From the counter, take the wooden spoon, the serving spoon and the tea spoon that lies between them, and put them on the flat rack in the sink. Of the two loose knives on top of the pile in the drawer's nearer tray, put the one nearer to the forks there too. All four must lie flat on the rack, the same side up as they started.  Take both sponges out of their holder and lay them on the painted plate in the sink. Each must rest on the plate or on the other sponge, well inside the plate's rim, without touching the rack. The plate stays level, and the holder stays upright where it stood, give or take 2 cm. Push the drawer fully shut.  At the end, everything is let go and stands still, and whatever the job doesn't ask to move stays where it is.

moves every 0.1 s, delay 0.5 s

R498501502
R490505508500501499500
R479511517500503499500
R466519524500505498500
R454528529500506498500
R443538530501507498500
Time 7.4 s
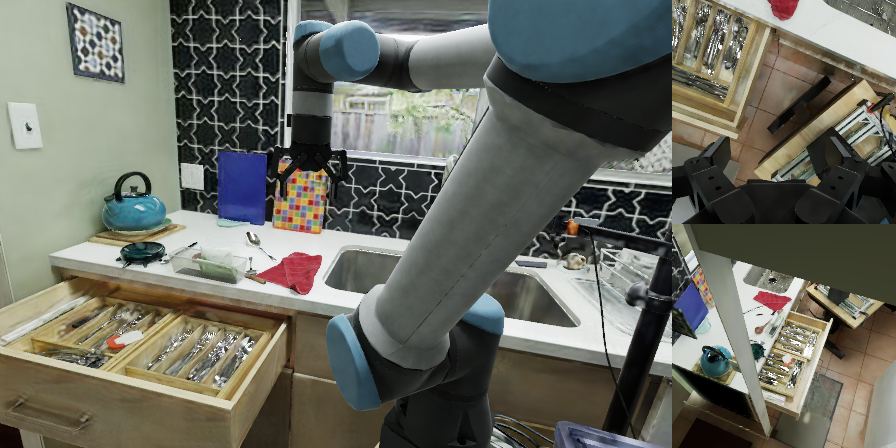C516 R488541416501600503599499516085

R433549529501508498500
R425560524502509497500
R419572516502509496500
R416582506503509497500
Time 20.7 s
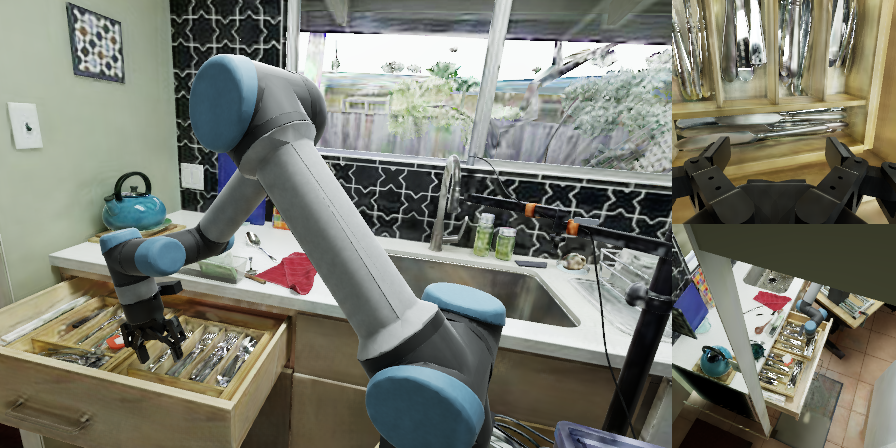C516 R410641415525597495594474479085

R496518501501500502500
R496516500500500502500
R496515500500500503500
R496514500
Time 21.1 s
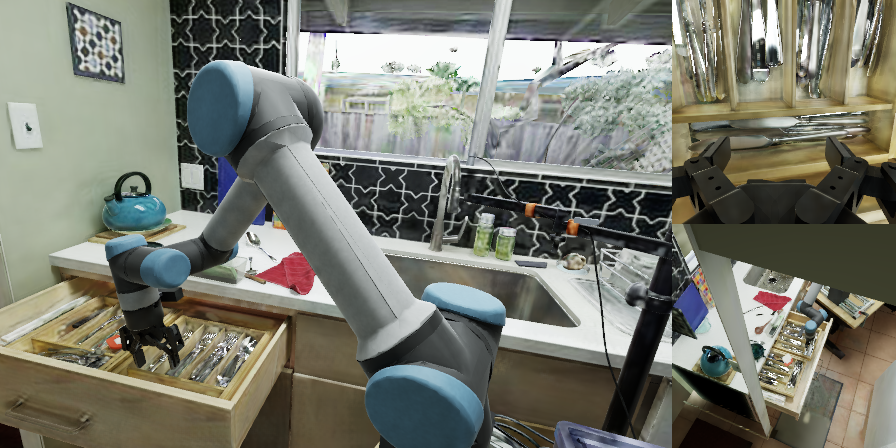C516 R407646416518598496596482479085

R497512501
R498511501500500501500
R498511500501500502500
R498511500
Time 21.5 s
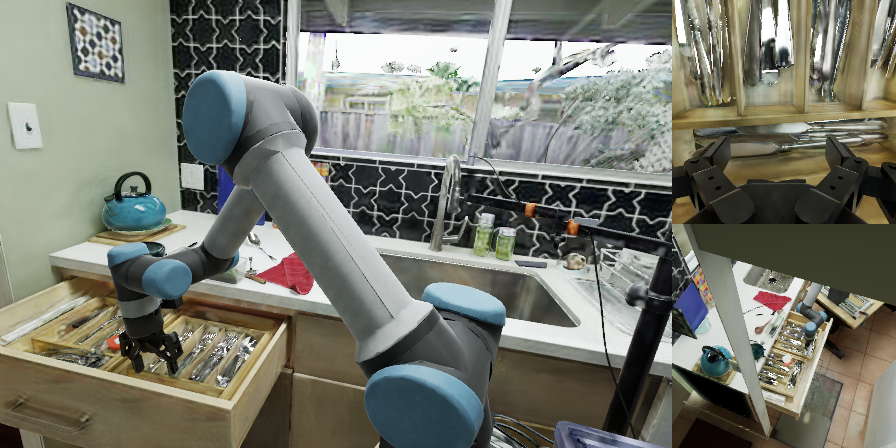C516 R405650417516599497596484478085

R499510500
R499509500500500501500
R499509500
R499508500
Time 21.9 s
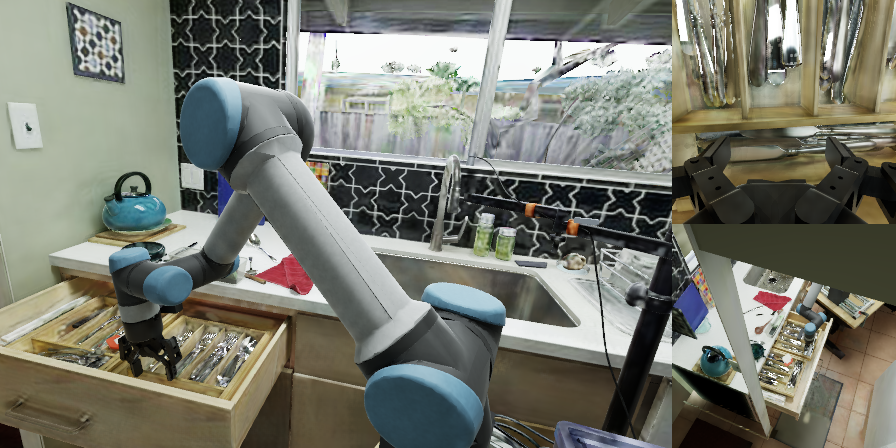C516 R404653417514599497597486478085

R499508500500500501500
R499507500
R499507500
R500507500
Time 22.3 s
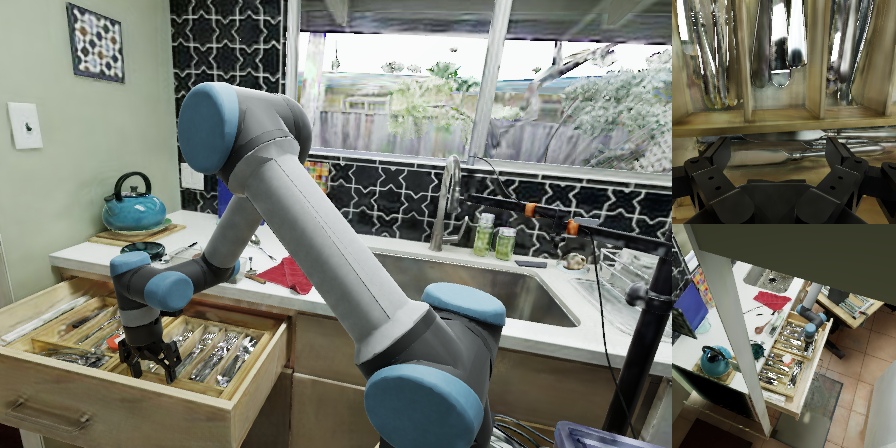C516 R403655417512599497597488478085

R500507500500500501500
R499506500
R499506500
R500507500
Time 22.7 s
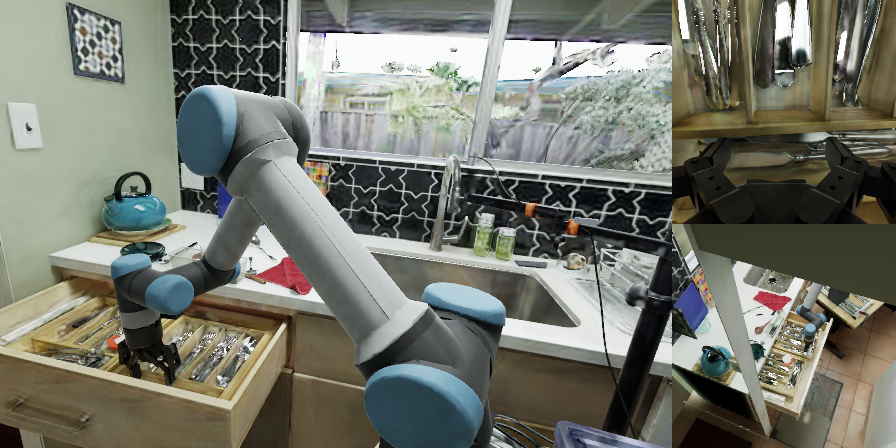C516 R403657417511599497597489478085

R500507500501500501500
R499506500
R499506500
R499507500
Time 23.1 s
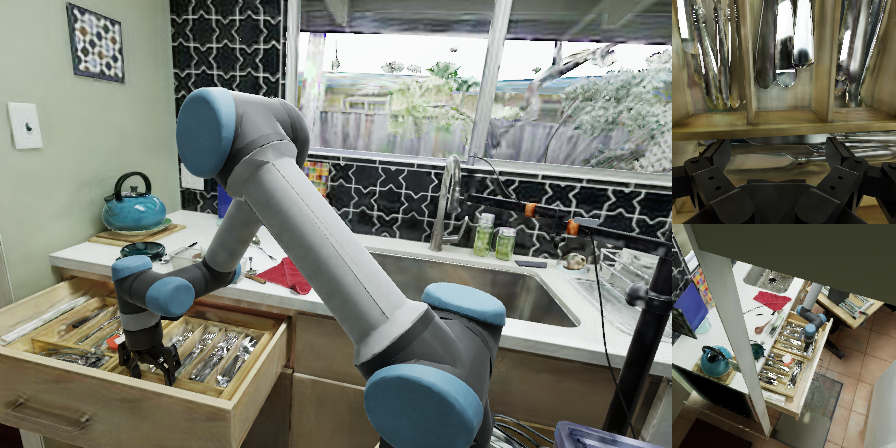C516 R403658417510599497597489478085

R499507499
R499505499
R500504499
R500503500
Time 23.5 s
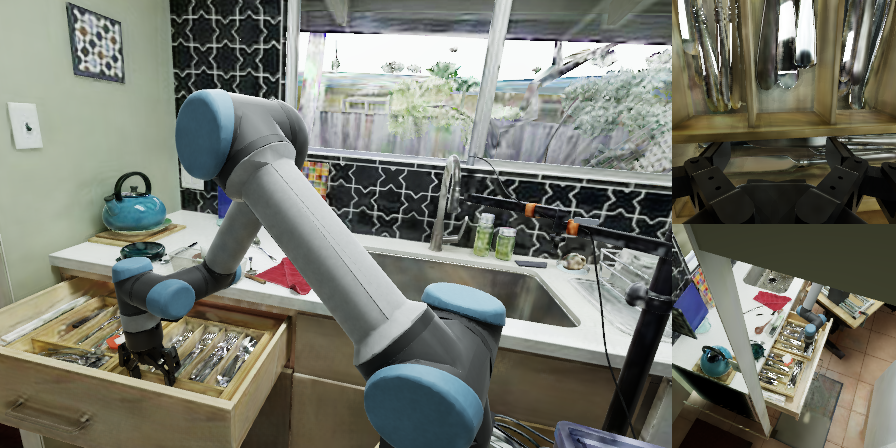C516 R403659417510600498597490478085

R500503500
R500502499
hold
hold
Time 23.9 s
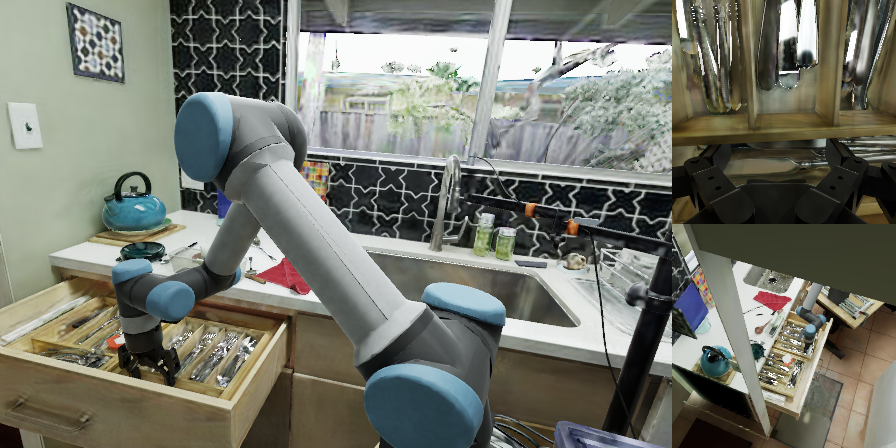C516 R403659417510600498597490478085

hold
hold
R501503500
R502505499
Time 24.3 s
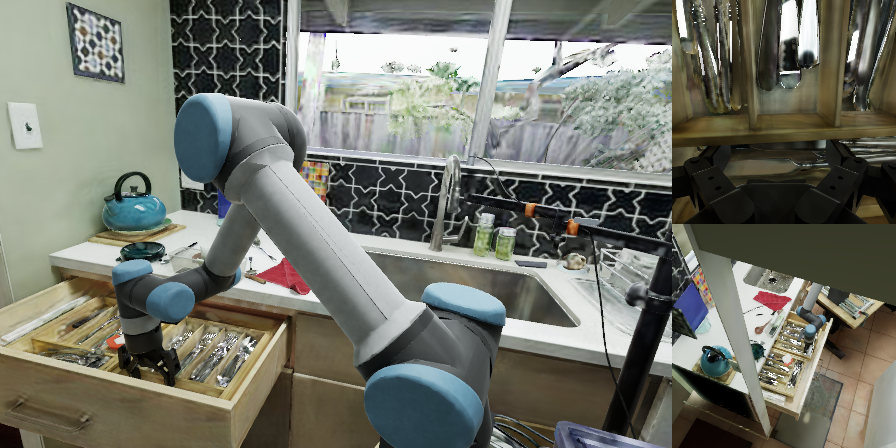C516 R402660417509600498597490478085

R502506499
R503505500
R503505500
R502503500
R502502500
R503501500
R503501500
R504501500
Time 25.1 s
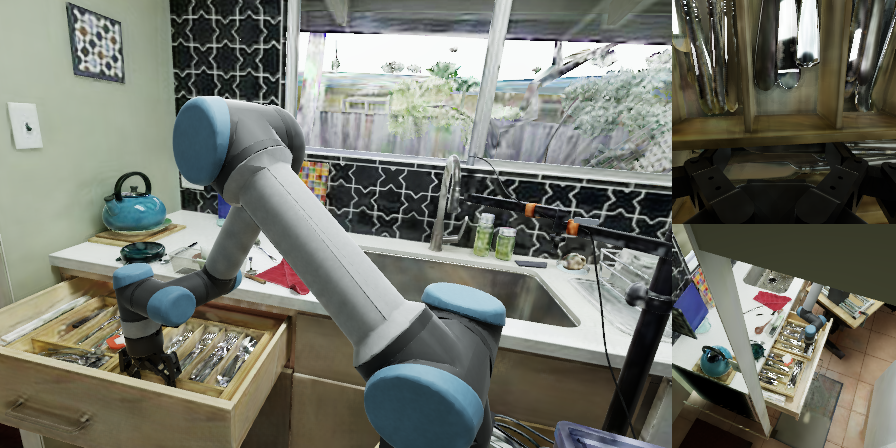C516 R403662417509600498597490478085

R505500500
R506500500
R506499500
R505499500
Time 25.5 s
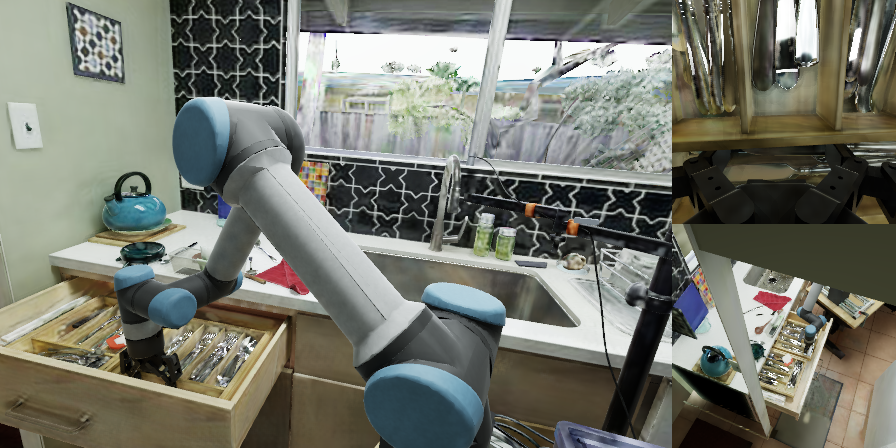C516 R403663417509600498597491478085

R504498500
R503498501
R504498501
R504498501
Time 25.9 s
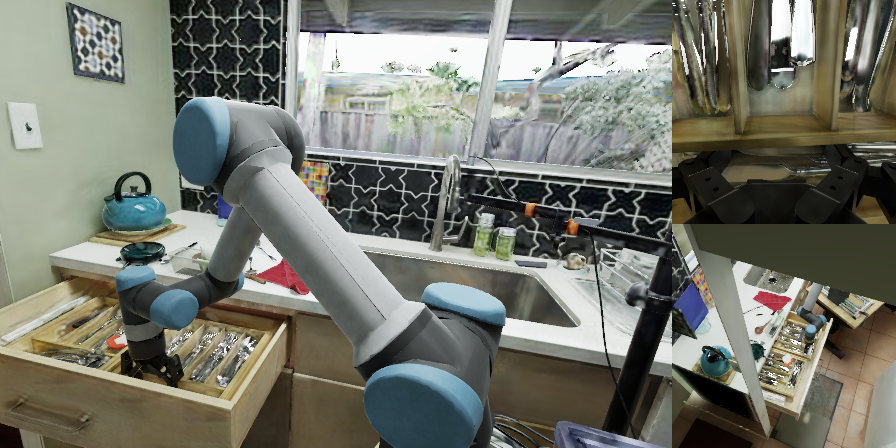C516 R405663417509600498597491478085

R505498501
R504498501
R504498501
R504497501
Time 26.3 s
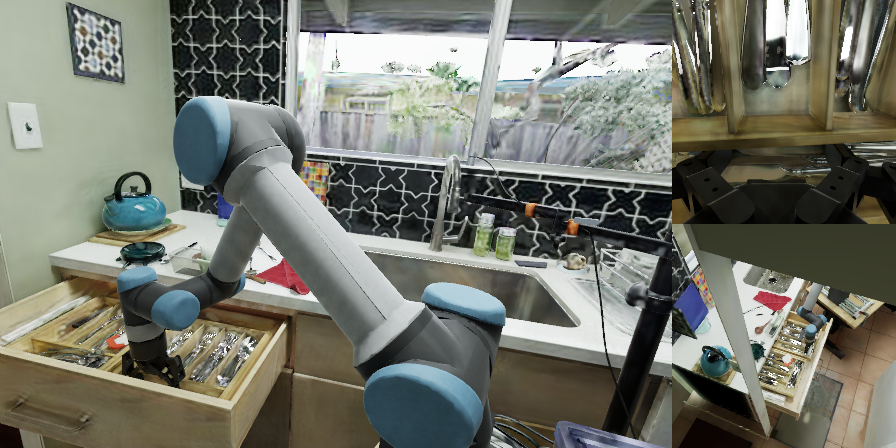C516 R405663416509600498597491479085

R503497501
R502497502
R501498502
R501498502
